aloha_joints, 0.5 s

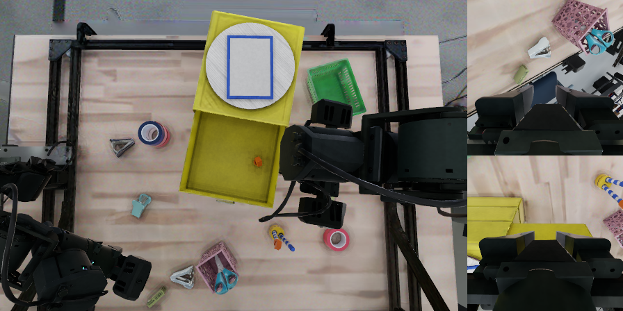R joints -3 97 103 -86 0 6, 21 -131 244, 1 20 -98, -99 16 2, 28. L joints -30 71 47 -27 13 70, -198 194 156, -50 -44 -75, -9 -83 55, 30. Camera 1 3 699, 8 -2 -100, 0 -100 2
[-0.524, 1.235, 0.822, -0.474, 0.223, 1.216, 0.38, -0.059, 1.687, 1.794, -1.496, 0.001, 0.105, 0.36]

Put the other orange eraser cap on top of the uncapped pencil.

[-0.524, 1.235, 0.822, -0.474, 0.223, 1.216, 0.38, -0.070, 1.879, 2.036, -1.498, -0.005, 0.094, 0.37]
